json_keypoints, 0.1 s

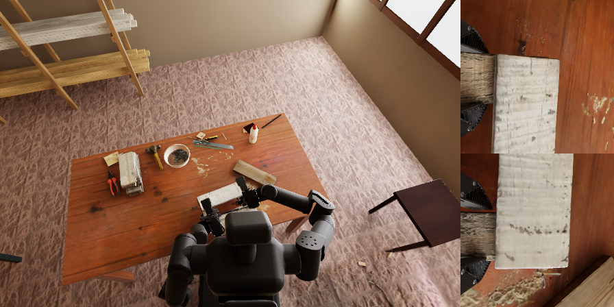R 378 -21 48, 29 16 -94, 45 -89 -1, 60. L 290 182 61, 50 24 -83, 44 -90 0, 62. Camera -113 45 1391, 52 1 -86, 1 -100 -1
{"right": {"points": [343.1, -40.0, 161.0, 360.3, 15.2, 48.4, 396.4, -56.3, 47.4]}, "left": {"points": [230.1, 152.4, 160.9, 308.4, 144.6, 61.3, 272.3, 218.7, 61.3]}}

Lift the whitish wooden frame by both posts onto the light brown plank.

{"right": {"points": [345.1, -40.2, 168.4, 372.6, -3.2, 55.9, 390.2, -38.7, 55.5]}, "left": {"points": [230.5, 152.5, 161.0, 299.8, 163.2, 61.5, 281.9, 200.4, 61.5]}}
